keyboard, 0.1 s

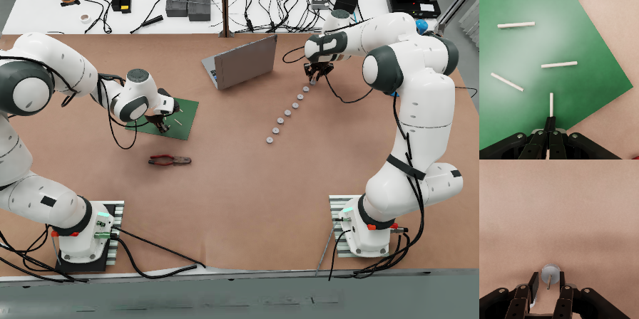R 379 1041 892, 0 100 0, 100 0 2, 32. L -326 1060 608, 0 100 0, 69 0 -73, 2. Camera 1076, 2 91 40, 100 -2 0

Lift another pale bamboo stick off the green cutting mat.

R> r1 L> x2
